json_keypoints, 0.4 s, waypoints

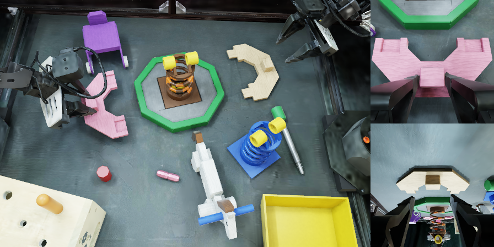R 257 -290 72, -15 61 -77, -97 -25 -1, 54. L 94 184 56, 20 -61 -76, -96 -28 -2, 30. Camera -261 -11 699, 44 -4 -90, 1 -100 5
{"right": {"points": [275.5, -364.2, 164.6, 293.1, -281.2, 72.0, 221.4, -299.6, 71.5]}, "left": {"points": [70.2, 257.8, 147.3, 70.5, 177.0, 55.1, 118.4, 191.2, 56.3]}}

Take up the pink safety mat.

{"right": {"points": [275.7, -363.9, 164.4, 293.0, -280.9, 71.8, 221.6, -299.4, 71.3]}, "left": {"points": [71.1, 259.1, 148.1, 58.9, 174.8, 55.7, 130.1, 196.0, 56.9]}}
